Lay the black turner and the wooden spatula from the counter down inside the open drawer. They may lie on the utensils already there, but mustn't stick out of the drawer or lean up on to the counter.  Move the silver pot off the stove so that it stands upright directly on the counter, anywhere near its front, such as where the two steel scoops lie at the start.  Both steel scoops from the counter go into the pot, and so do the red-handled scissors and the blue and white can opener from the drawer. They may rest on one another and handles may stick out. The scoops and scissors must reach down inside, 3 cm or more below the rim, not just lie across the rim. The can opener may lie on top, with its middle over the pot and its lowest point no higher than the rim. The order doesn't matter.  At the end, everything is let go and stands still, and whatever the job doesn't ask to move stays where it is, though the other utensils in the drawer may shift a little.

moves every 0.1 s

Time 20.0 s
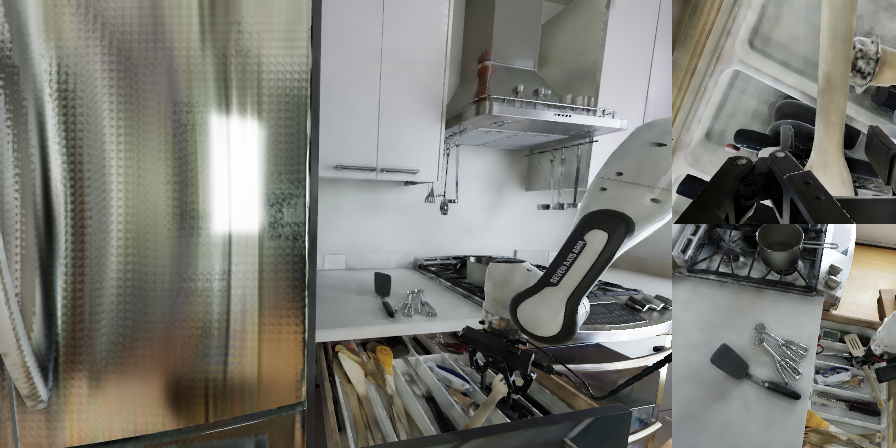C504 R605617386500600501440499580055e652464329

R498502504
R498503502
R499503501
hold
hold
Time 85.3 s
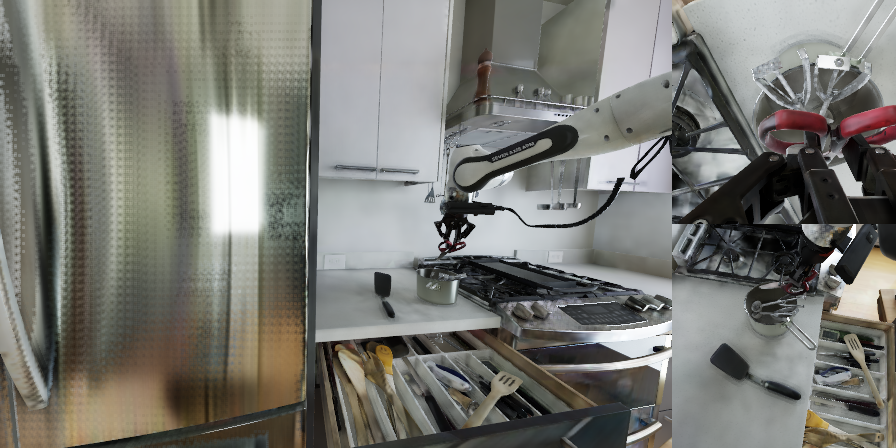C504 R607535459504597524401500517022e657464335

R487492503
R487492503500499499490
R488492500
R489492497
R490492494
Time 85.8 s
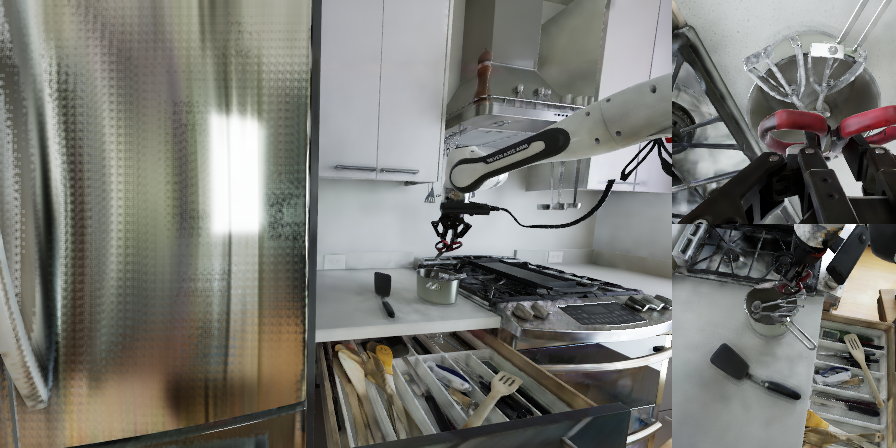C504 R606535462504597524402499518022e657464338

R491492492
R492492493
R495495494
R498497496
R500499497
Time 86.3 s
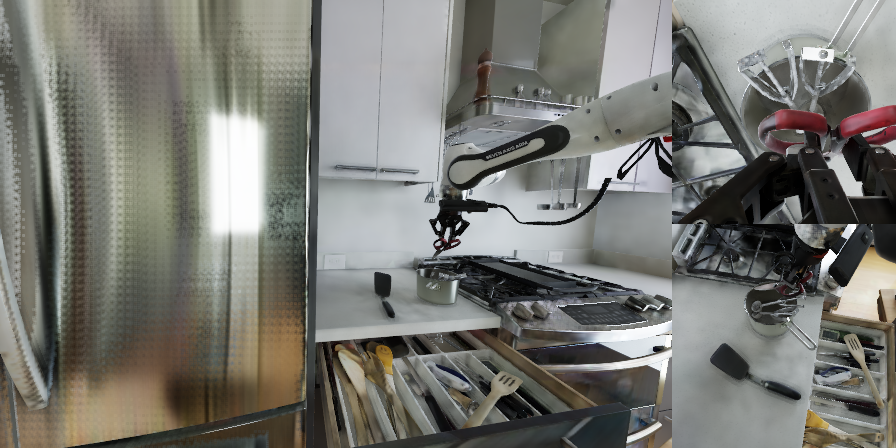C504 R604533461504597524401500516022e656464338

R501500497
R501500498
R501500498
R501500498
R501501499
R502501499
R502502499
R502502499
hold
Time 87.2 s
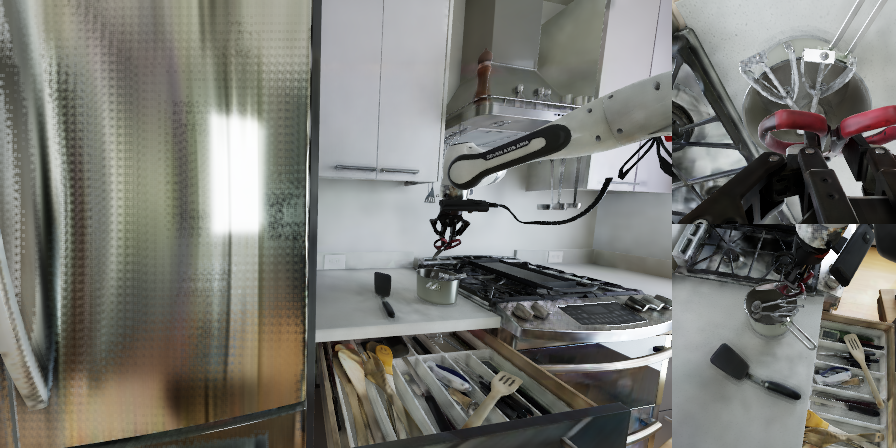C504 R604533460504597524401500516022e656464337

hold
hold
hold
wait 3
R499513504499500501490
R499527507498500501490
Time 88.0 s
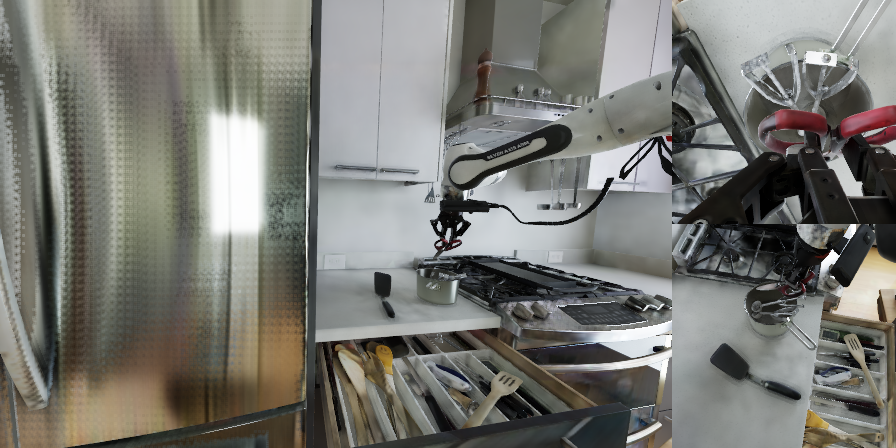C504 R605534460505597523401501516022e656464338

R499540511496500502490
R498549514495500502490
R497550515495500502490
R496537513496500502490
R496532511497500502490
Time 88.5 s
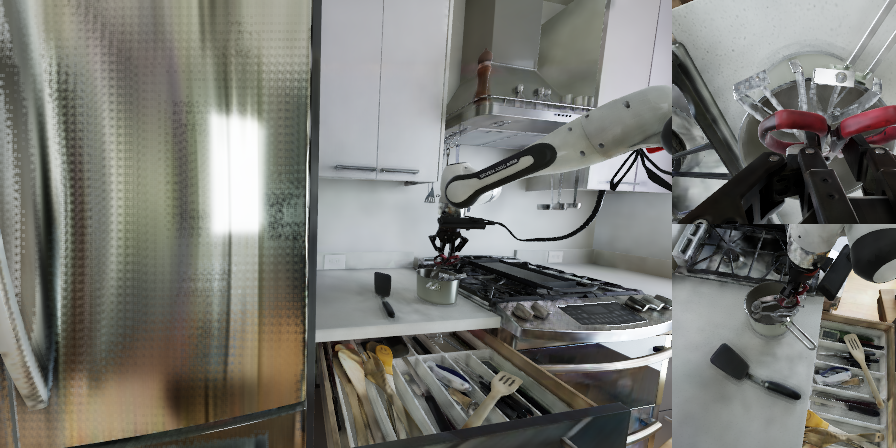C504 R605549462504598518401501516022e655465344

R496526510497500502490
R497524508
R497522508
R497520507
R497517506
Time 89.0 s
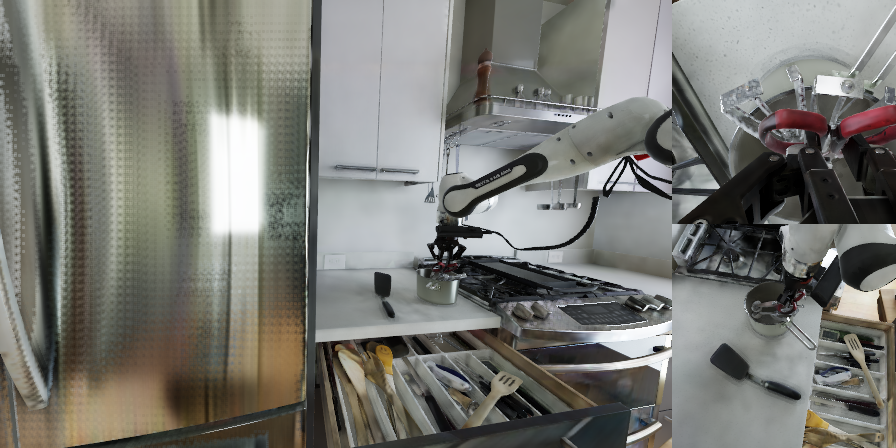C504 R605557464503599517401501516022e655467347

R498515505
R498515503
R499516503
R499517502
R500515502
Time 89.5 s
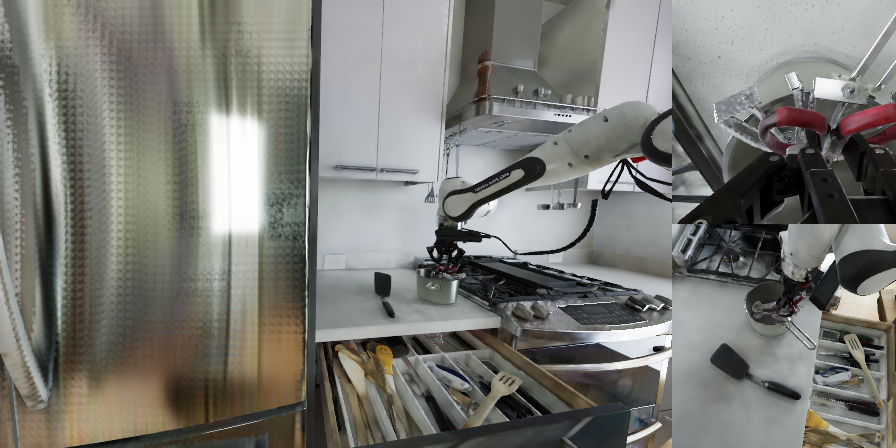C504 R605560464503598517401500516022e655467349

R500512502
R499508503
R499507503499500500514
R499506503499500500514
R499505503499500500514
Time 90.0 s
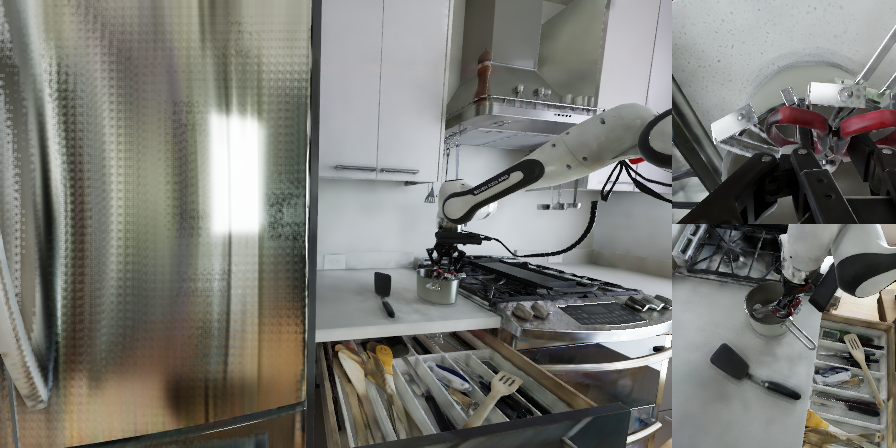C504 R605562464503599516401500516033e654467349

R499503503499500500506
R499501503
R499501502
R499501502
hold
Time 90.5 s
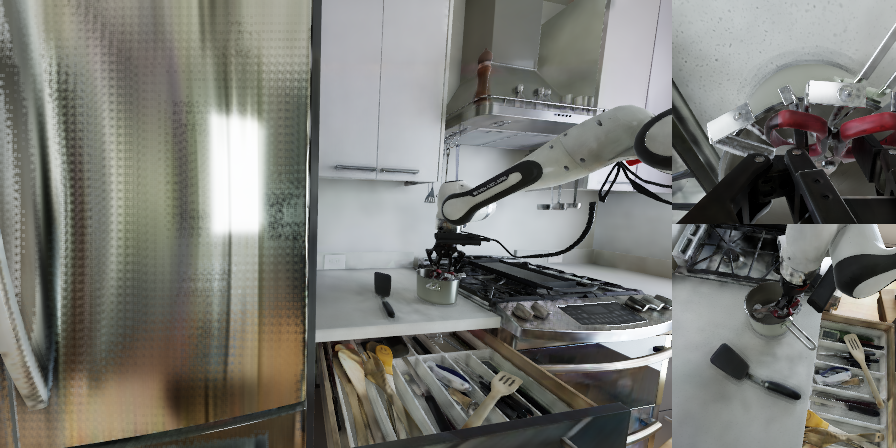C504 R605563465503599516401500516036e654467350

hold
hold
hold
R501498498
R501498498
R500498498
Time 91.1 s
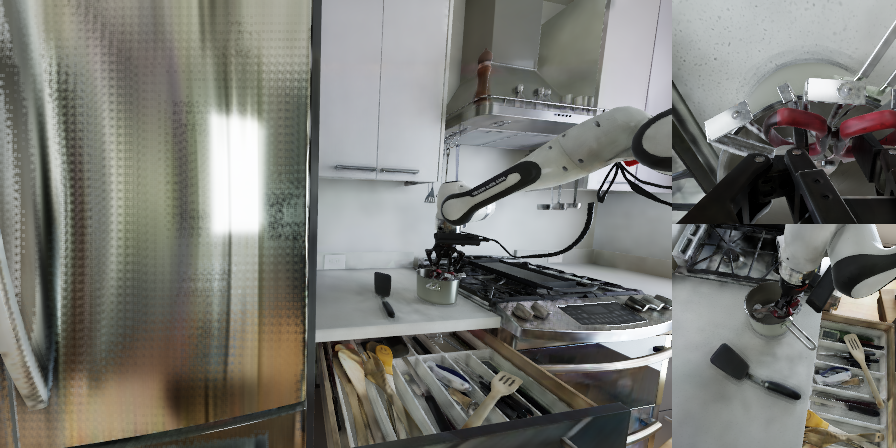C504 R605563465503599516401500516036e654468351

R500498498
hold
hold
R500486497
R499474495
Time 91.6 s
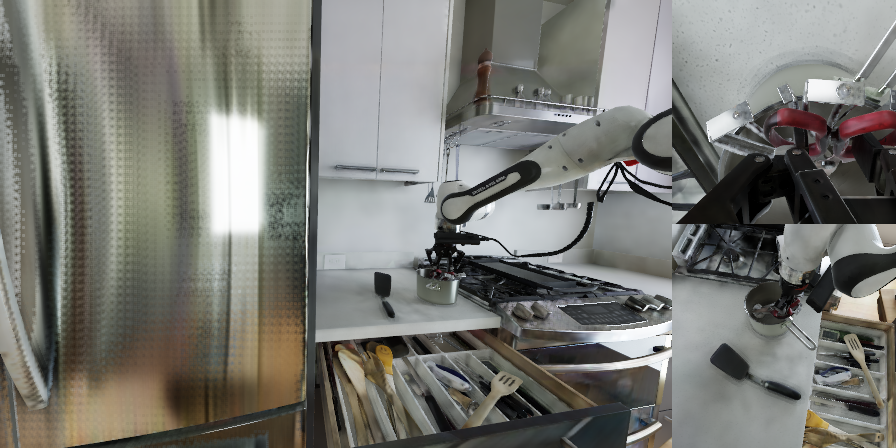C504 R604562465503599515401501516036e654467350

R498457488
R497446481
R492454468500495502500
R487468458500490503500
R484483452499486503500
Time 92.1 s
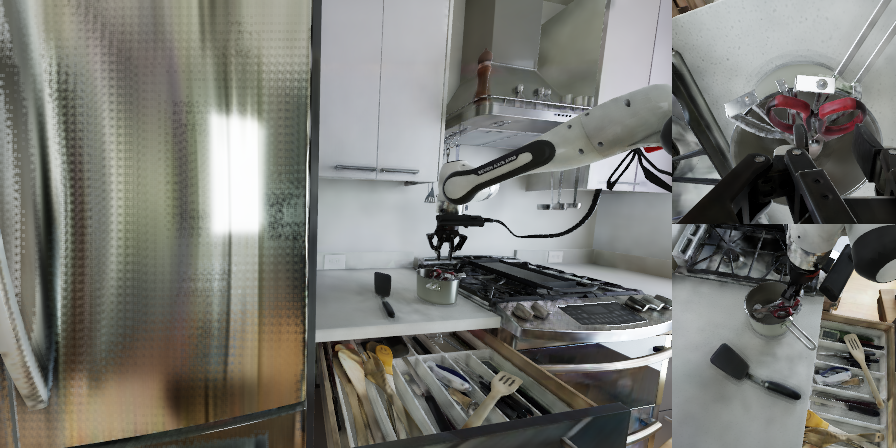C504 R602546458503599516401501513036e655465342

R484496448499482502500
R485502445498481502500
R486505446499480503500
R487505446499480503500
R487504447500480503500
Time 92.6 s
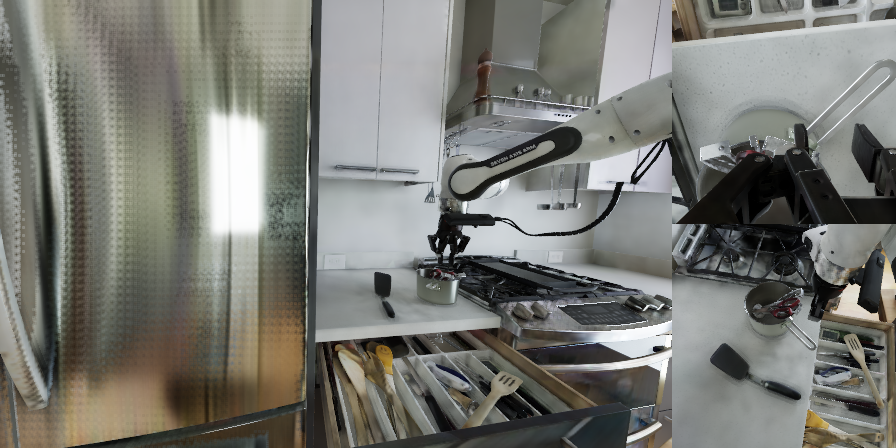C504 R595546441500599513400501491036e657463330

R487504449501480504500
R486505449501480504500
R486506450501480505500
R486507452501480505500
R487514454501480505505
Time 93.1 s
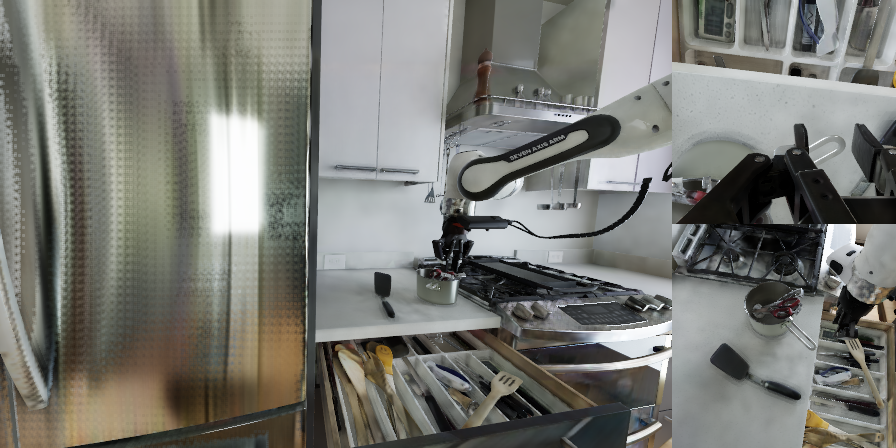C504 R590548423497599510405500469037e660463319

R487520455501481505505
R488524457502481505500
R491532463502483505500
R494538468502485504500
R496541473502487504500
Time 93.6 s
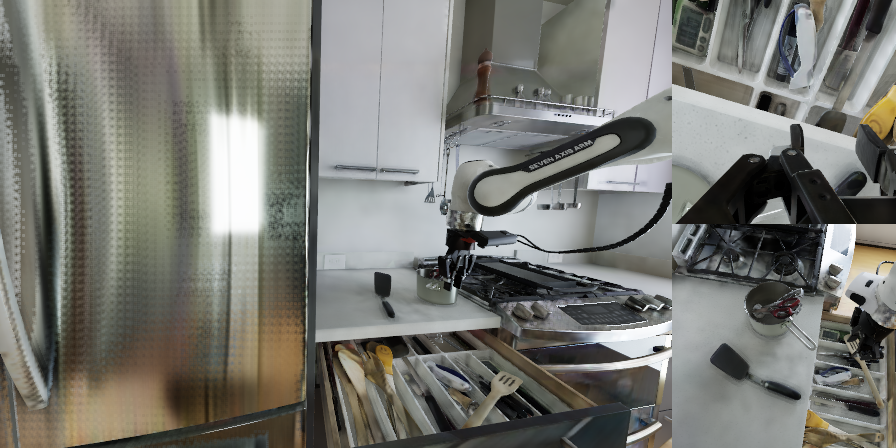C504 R586558409494599509413499451041e663463313

R498545480502490504500
R500547486502492504500
R501548490501493504500
R501550493501493504500
R499551495501494504500
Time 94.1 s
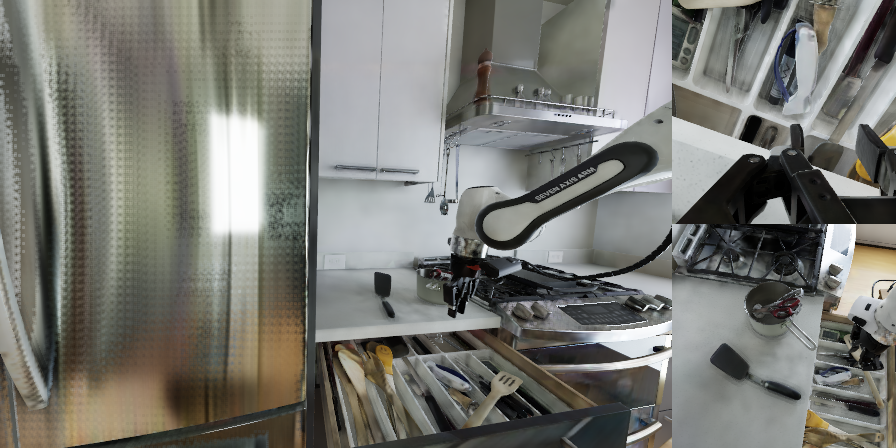C504 R587575405493599509417500445041e662463315

R499552495501494504500
R499550495501495504500
R499545496500495504500
R499538497501496503500
R498531498501496503500
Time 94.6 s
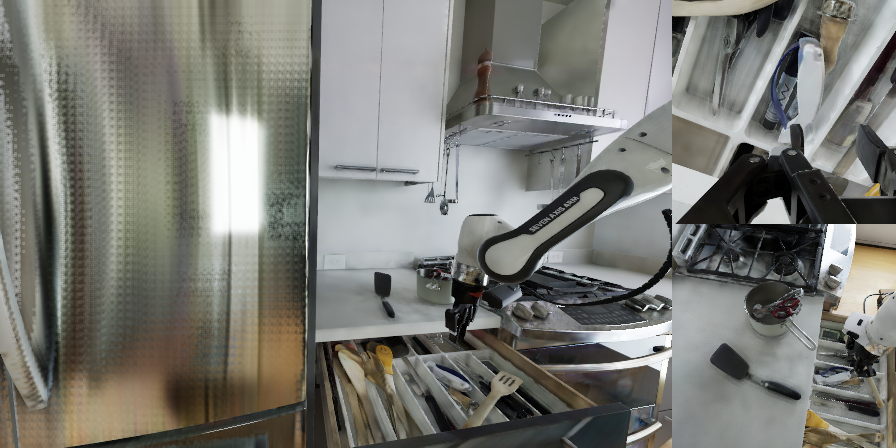C504 R588591403492599508419498442041e658463323

R498525499501496503500
R499520499502496502500
R500517500502497502500
R500515500502497502500
R501513501502497502500
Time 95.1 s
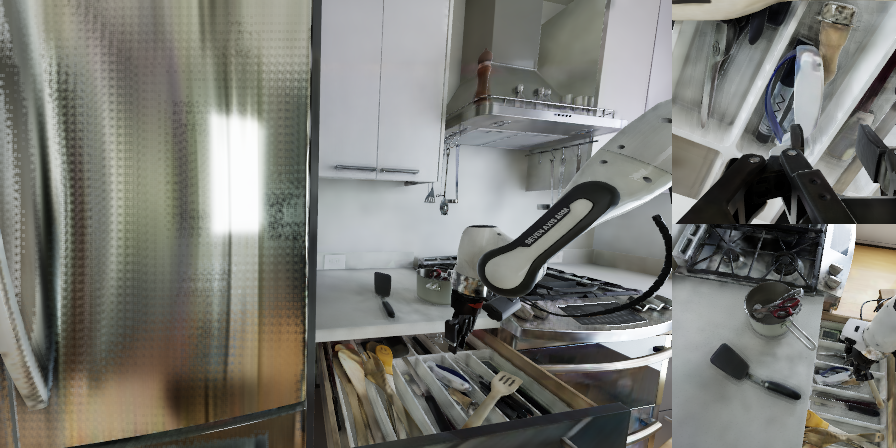C504 R587598402491599507419497441041e656463328

R501513502503497502500
R502513502503497502500
R502512501503497501500
R502509501502497501500
R502505502502497501500
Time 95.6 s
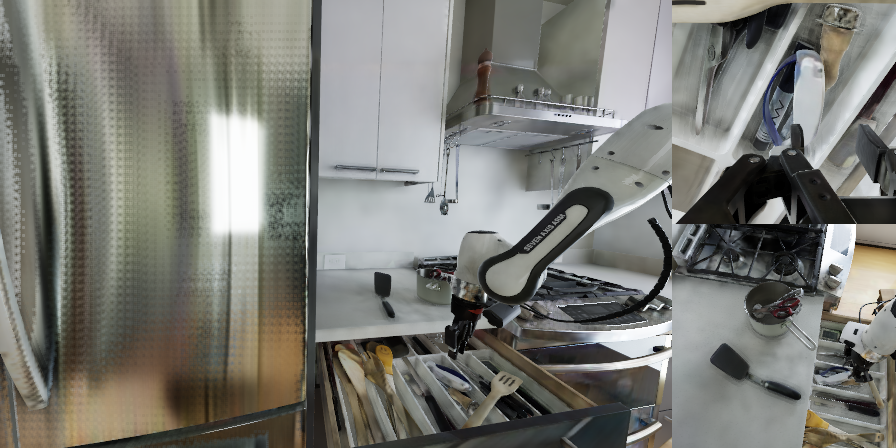C504 R587601402491599507420497440041e654463330

R502503503503498501500
R502502504503498502500
R502502504503498502500
R503502502502498501500
R503502501
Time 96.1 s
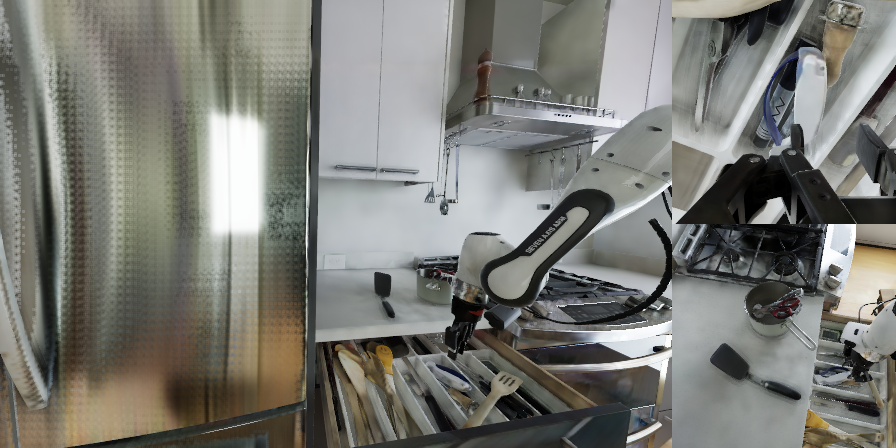C504 R587602402490599509421497439041e654464330

R502500501
R502500501
R501499501
hold
hold
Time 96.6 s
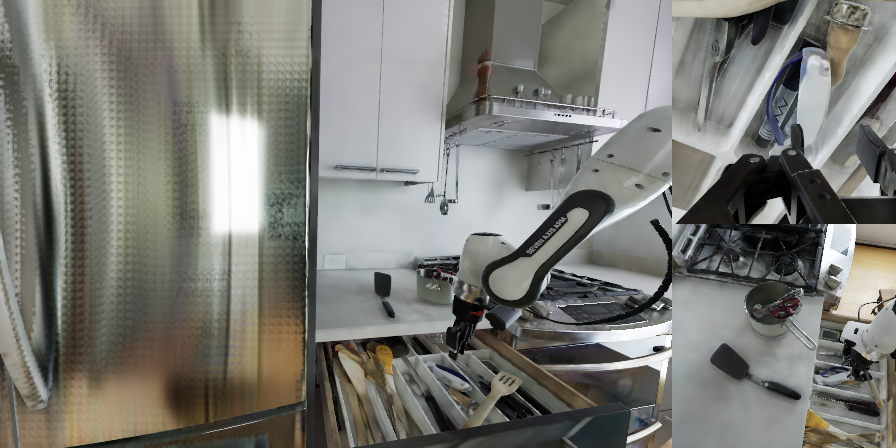C504 R588602403490599509421497438041e654464331

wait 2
R496511502
R493524505
R491538507
R490549509498503500500
R491542508498504501500
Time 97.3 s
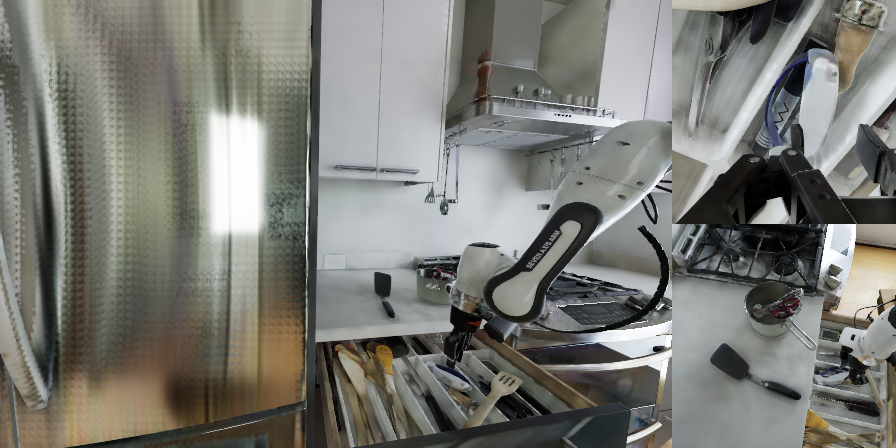C504 R587610403490599511423499436041e651465338

R492536508498504501500
R492530508498504501500
R493526507499504501500
R493524506499504501500
R493518504499504501500
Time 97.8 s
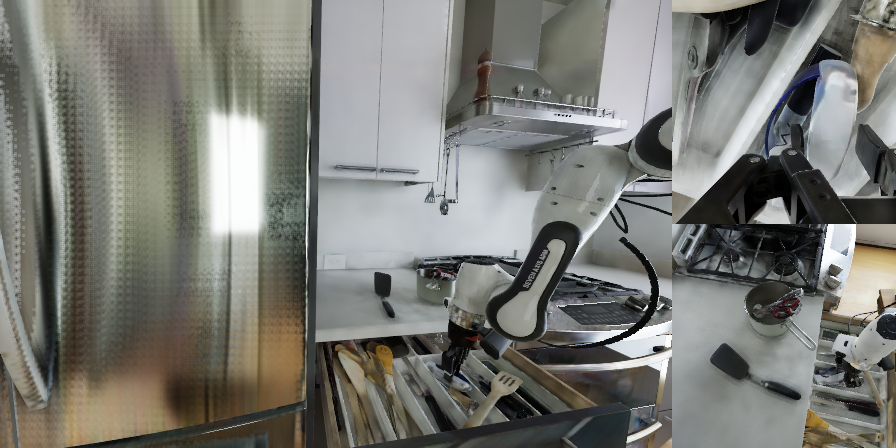C504 R587620405490599510423498437041e646469350

R493511503499504501500
R492506503499504500500
R493502503499503500500
R493501503499503500500
R495501502499503500500
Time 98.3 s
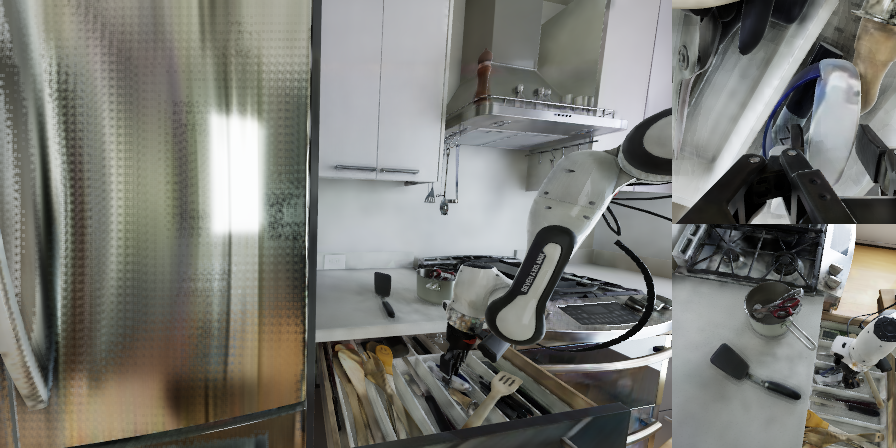C504 R586622405489599510422498438041e645470352

R496501501499503500500
R497502500
R499502499499501499460
R500501499499500499460
R501500499500500499463
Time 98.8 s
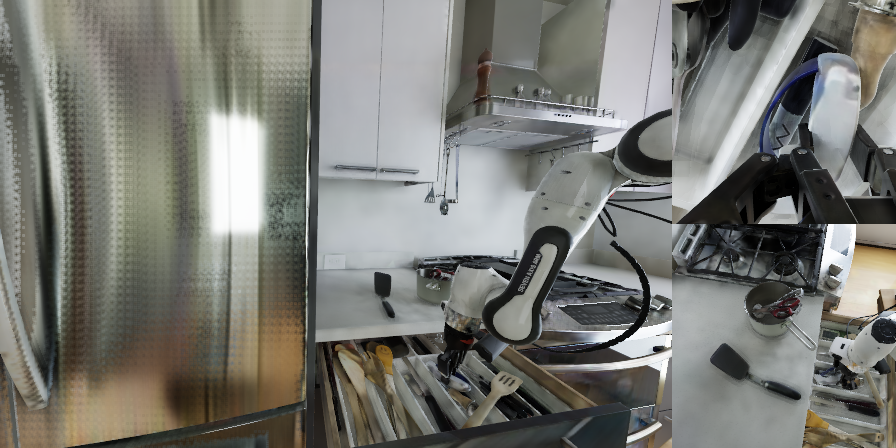C504 R584623406489599509420497439031e644471353

R501500499500500500470
R501500499500500500470
R501500500500500500470
R501487500
R501475500
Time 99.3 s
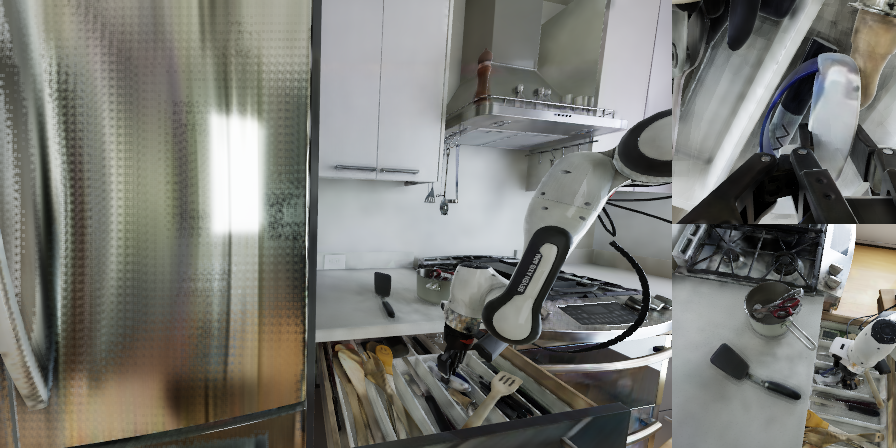C504 R584622405490599509420497440030e645470352

R502458499
R504444499
R507431496500500500490
R511423493500500499490
R514419490499501498490
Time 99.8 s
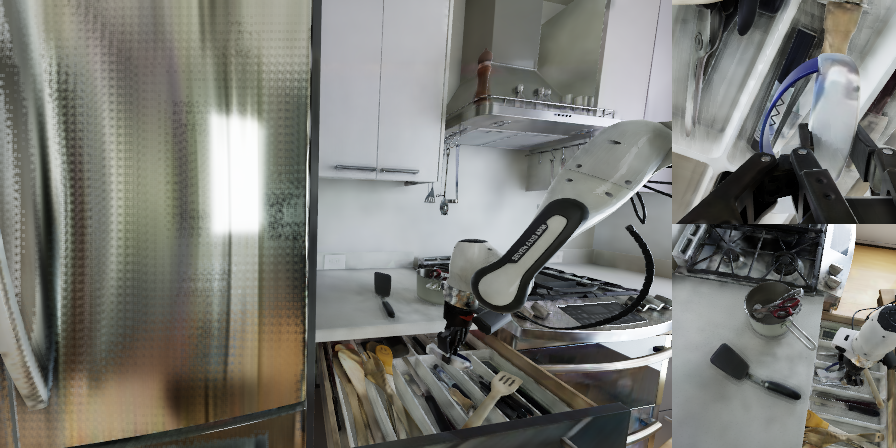C504 R585604405492599507418497442030e651465337

R514417488499501499490
R513418487499502499490
R511419486499502500490
R508420488499505500490
R505421491498508500490
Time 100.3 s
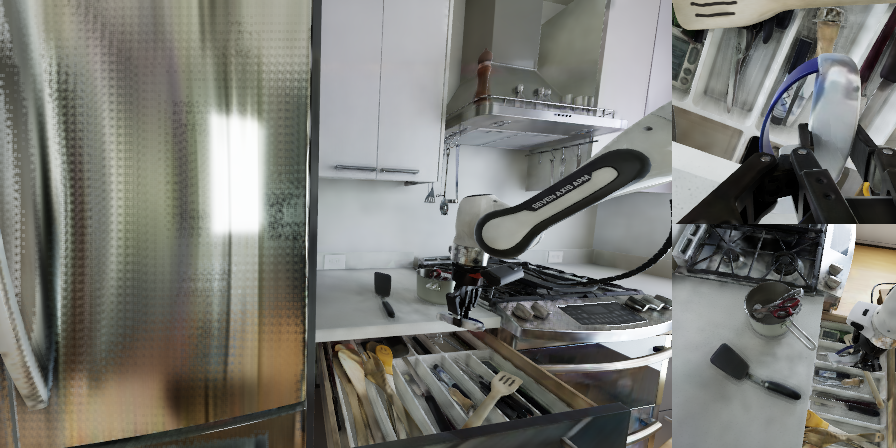C504 R589575402497600506415501447030e662463315

R502422498498512501490
R500423504499514501490
R501428515499516501490
R503431523499516501490
R504444525499514501490
